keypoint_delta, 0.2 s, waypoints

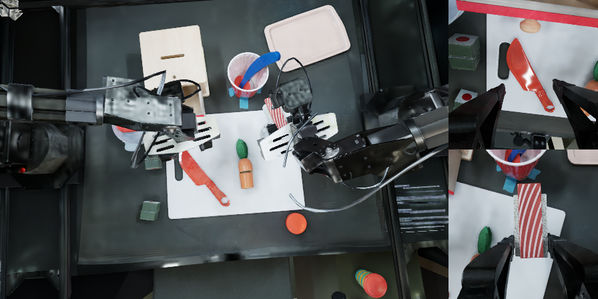R 125 569 130, -18 85 49, 93 -1 36, 36. L -87 612 75, -3 99 -10, 96 5 29, 57. Camera 706, 0 99 13, 100 0 0

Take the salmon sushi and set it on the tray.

R514497563565500525500500488 L532520451484502520487498559
